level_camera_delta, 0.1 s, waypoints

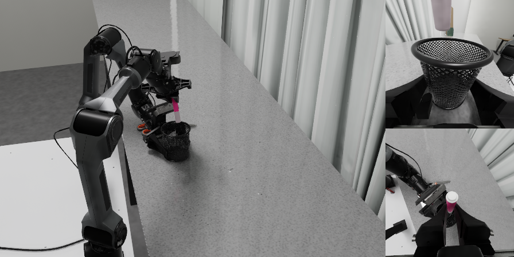R -61 612 1103, 24 83 51, 97 -19 -16, 14. L -58 775 1085, 57 21 -80, -81 0 -58, 83. Camera 808, 0 55 84, 100 0 0

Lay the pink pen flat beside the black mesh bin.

R500500500500500500486 L500502500501499502458
